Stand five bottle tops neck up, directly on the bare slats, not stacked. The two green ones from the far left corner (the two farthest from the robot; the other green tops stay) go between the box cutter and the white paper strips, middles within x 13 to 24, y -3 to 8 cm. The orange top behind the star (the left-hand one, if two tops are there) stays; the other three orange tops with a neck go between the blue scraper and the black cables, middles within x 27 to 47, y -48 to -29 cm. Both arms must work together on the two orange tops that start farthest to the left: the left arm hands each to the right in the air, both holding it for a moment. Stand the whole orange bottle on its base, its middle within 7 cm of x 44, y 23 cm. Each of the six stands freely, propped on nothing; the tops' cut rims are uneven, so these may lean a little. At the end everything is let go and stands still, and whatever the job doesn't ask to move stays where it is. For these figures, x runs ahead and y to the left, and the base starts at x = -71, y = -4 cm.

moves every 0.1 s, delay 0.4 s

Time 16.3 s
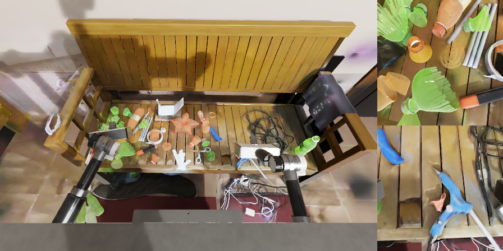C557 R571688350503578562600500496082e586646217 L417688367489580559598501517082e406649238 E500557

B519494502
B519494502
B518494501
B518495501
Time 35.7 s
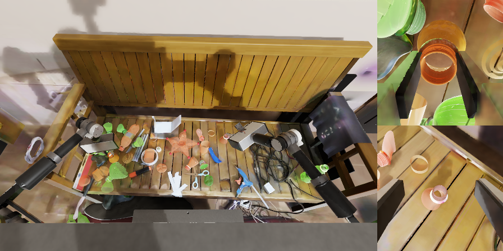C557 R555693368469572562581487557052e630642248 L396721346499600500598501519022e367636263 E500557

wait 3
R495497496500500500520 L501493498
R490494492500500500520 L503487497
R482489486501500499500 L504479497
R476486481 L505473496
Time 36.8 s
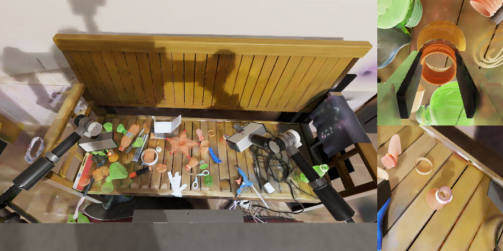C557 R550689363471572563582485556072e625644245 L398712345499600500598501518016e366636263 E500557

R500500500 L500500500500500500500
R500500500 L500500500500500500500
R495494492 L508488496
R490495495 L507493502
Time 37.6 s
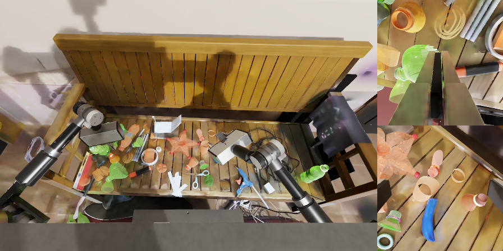C557 R532679348473572564580480556072e613648239 L411695343503600498597498524000e370637266 E500557

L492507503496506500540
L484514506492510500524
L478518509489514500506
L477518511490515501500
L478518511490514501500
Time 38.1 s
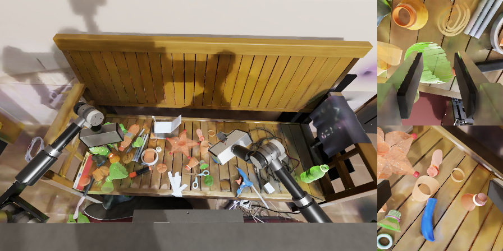C557 R532679348473572564580480556072e613648239 L410697342502600495598499521031e370636267 E500557

L484512507493509501500
L491507505496505501500
L498503502498503500500
hold
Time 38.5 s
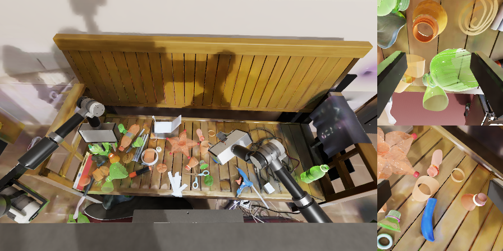C557 R532679348473572564580480556072e613648239 L399706345499597477600501497046e369630278 E500557

hold
hold
hold
L501506499
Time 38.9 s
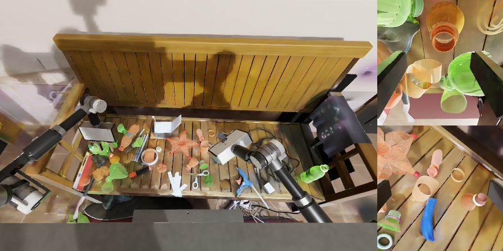C557 R532679348473572564580480556072e613648239 L397708347497596473600501493046e370627283 E500557

L502511498
L503517497
L502521496
L501519495
L501515495
L500512496
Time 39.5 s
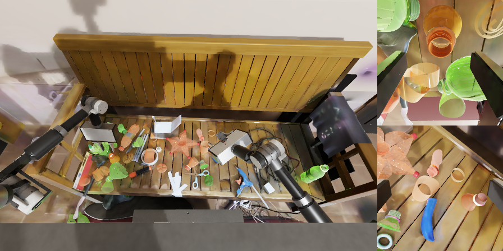C557 R532679348473572564580480556072e613648239 L398711347497597474600501493046e370627283 E500557

L500510497
L500505498500500500460
L500500499500500500460
L500499500500500500477
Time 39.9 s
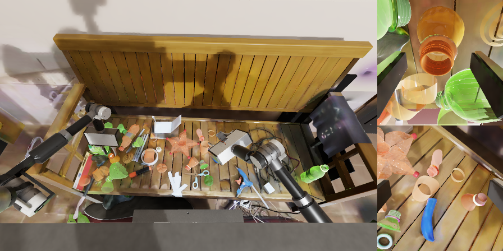C557 R532679348473572564580480556072e613648239 L398720345497596474600501493046e372628282 E500557

L500500500500500500478
L500500500500500500478
hold
hold
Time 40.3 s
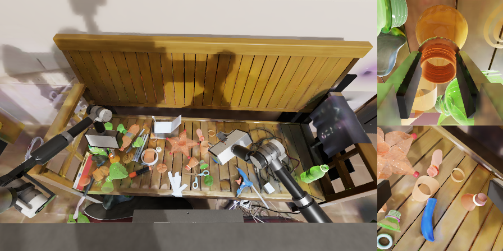C557 R532679348473572564580480556072e613648239 L398721344497596474600501493022e373629282 E500557

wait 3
R494500498502500498494 L500493500
R488500496505499496494 L500486500
R477500493509497493500 L501479500
R469501491512496491500 L501474501
R459502487515495489500 L513469502501497497490
R454503485517494487500 L524466502501495495490
R457504486514495490500 L537467504501493493490
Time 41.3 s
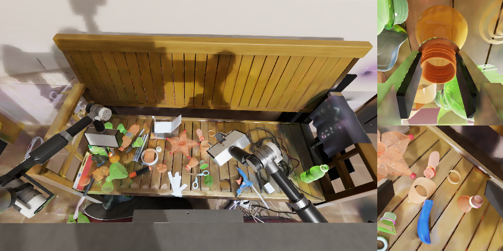C557 R530679348477569569579472555068e610648237 L399717345497596474600501492022e372629282 E500557

R465504492512496492500 L549469505501490491490
R480505500506497496500 L554473505501489491490
R493506507 L555476505502489490490
R498502505 L557481505502489489490
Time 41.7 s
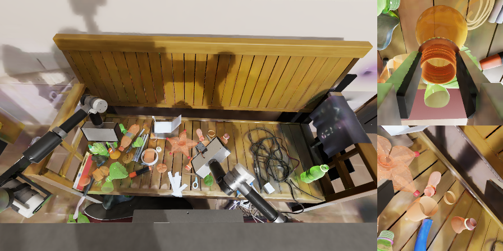C557 R511681343483553583567444549068e599650232 L408702345505597474600495500022e373629281 E500557

L558485504501489490490e534511494
L559487504501489490490e537511493
L560488504501488489490
L560488504501488489490
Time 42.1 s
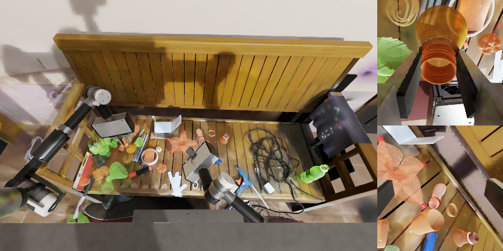C557 R506684344482550585563439549067e594650231 L432692348523595480596480517022e383632281 E500557

L560488504501489489490
L559491503501489490490
L560494503501488490490
L558500503501489489490
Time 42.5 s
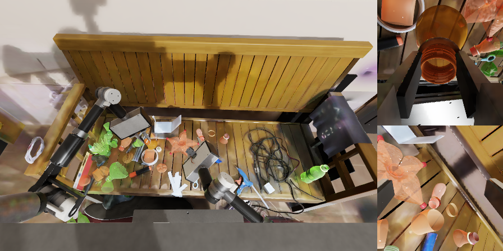C557 R506684344482550585563439548067e594650231 L458687350541590487587464533022e397637277 E500557

L555506502501490490490
L544508500500491492490e508503491
L536507500500493494490e499501497
L523504500500497498490
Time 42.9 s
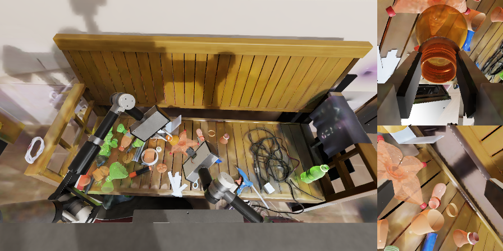C557 R506684344482550585563439548067e594650231 L480684352555583497575452546022e408639273 E500557

L514498499
L507497501e495498506
L502499501e491499505
hold
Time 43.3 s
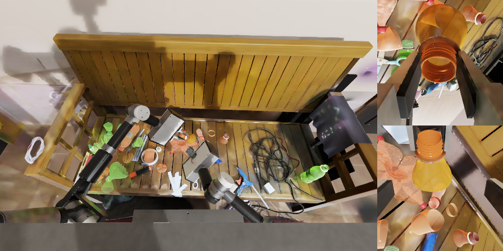C557 R506684344482550585563439548067e594650231 L498687353563577505563444554022e414640269 E500557

hold
hold
hold
R501504505
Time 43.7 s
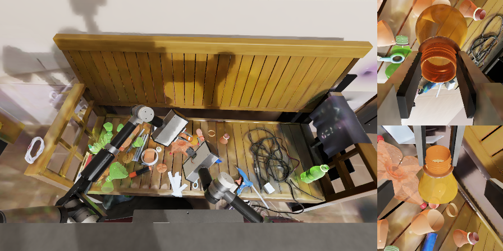C557 R506684344482550585563439548067e594650231 L501687353564577505563444554022e414640270 E500557

R500509510
R499512515499500500500
R499513518
R499510517
R498508515
R497506513
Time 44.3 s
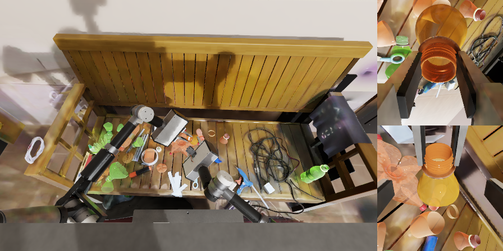C557 R505686347482550585563440549067e593650233 L501687353564577505563444554022e414640270 E500557

R498505511
R499502505499501500494
R500499501499501500494
R499498501500500500487
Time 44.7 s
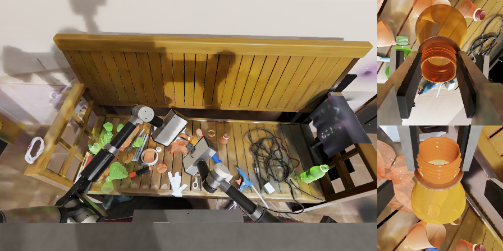C557 R505691353482550585563440549067e591649238 L501687353564577505563444554022e414640270 E500557

R500500500500500500487
R500500500500500500487
R500499500500500500487
R500499500500500500487
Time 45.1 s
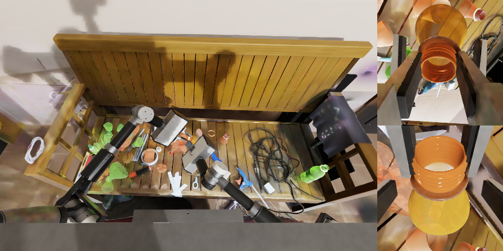C557 R504692355483551584564440549055e590649240 L501687353564577505563444554022e414640270 E500557

R500500500500500500487
R500500500500500500487
R500499500500500500487
R500499500500500500494
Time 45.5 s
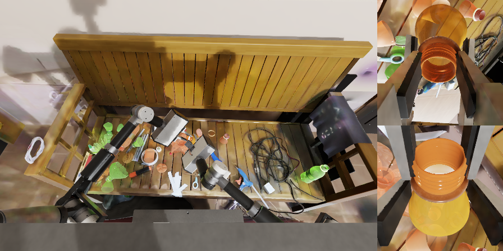C557 R504692355483551584563440549039e590649240 L502687353564577505563444554022e414640270 E500557

R500500500500500500494
R500500500500500500494
R500499500500500500504
hold
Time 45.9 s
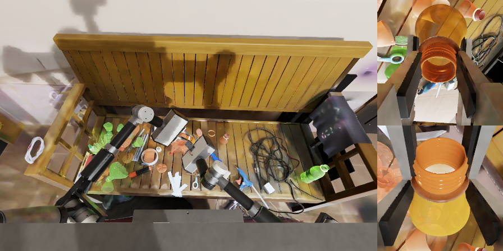C557 R504692355483551584564440549038e590649240 L502687353564577505563444554022e414640270 E500557

hold
L500499500500500500524
L500499500500500500524
L500500500500500500511
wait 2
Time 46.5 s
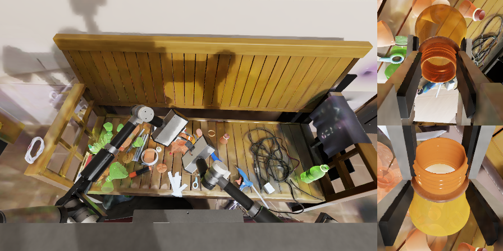C557 R504692355483551584564440549038e590649240 L501687353564577505563444554034e414640270 E500557

hold
R501496495 L496494499
R502493489 L491489499
R511495486500503503500 L485485500e480499504
R521498485500506505500 L480482500e475499506
R535509493500512509500 L467492507502502506495
